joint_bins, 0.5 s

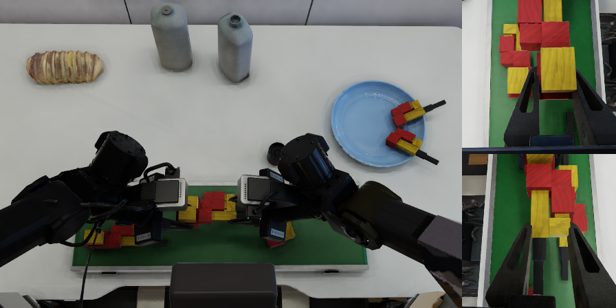R joints 44 96 -51 3 33 -29, 178 -20 125, 1 79 -62, 100 -2 0, 31. L joints -42 91 -52 17 -34 37, 169 64 116, -1 -73 -69, -100 -1 3, 28. Camera 1 2 865, 35 -2 -94, 0 -100 2

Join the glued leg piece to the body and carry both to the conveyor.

146 134 172 70 116 144 0 116 121 181 74 136 117 0
